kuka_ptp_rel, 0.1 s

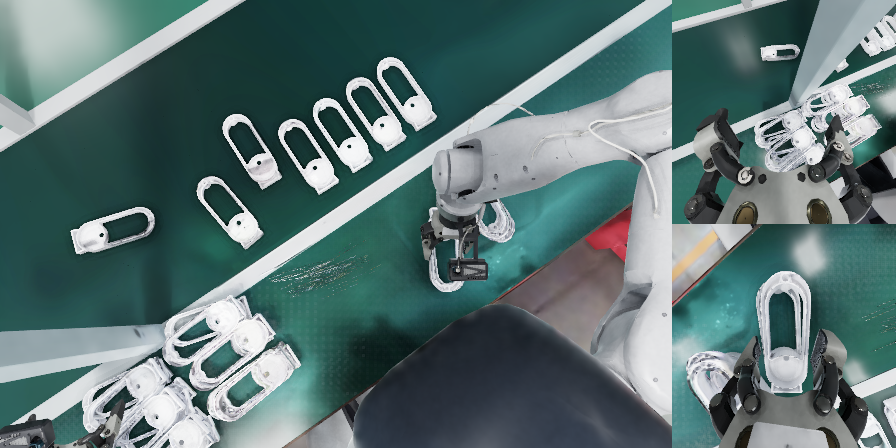R joints 7 -43 -52 -99 -100 -40 -22, 226 -225 39, -37 24 -90, 54 84 0, 73. L joints 103 -69 -136 -112 33 -49 -66, 347 442 243, 74 -33 -59, -38 -92 3, 121. Camera 239 29 1196, 13 -9 -99, -56 -83 0

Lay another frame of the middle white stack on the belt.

R: PTP_REL {A1 0.02, A2 0.01, A3 -0.10, A4 0.08, A5 -0.13, A6 0.17, A7 -0.33}
R: GRIP(64.9)
